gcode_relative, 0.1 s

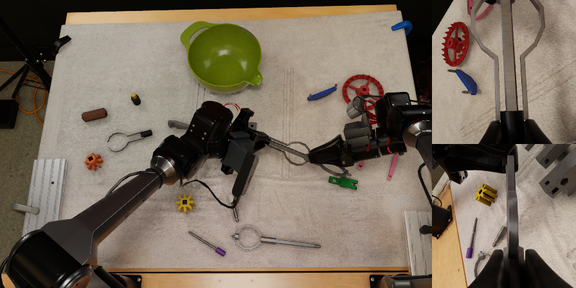R 268 -134 133, -5 91 -41, 63 -30 -72, 14. L 307 -21 132, 31 -71 -63, -65 32 -69, 14. Camera -33 17 968, 37 6 -93, 0 -100 -7

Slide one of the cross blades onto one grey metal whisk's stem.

T1 G91 G1 X0.0 Y0.0 Z0.0 A0.0 B0.0 C0.0 S0.0
T2 G91 G1 X-1.0 Y-1.6 Z0.0 A0.0 B0.0 C0.0 S0.0
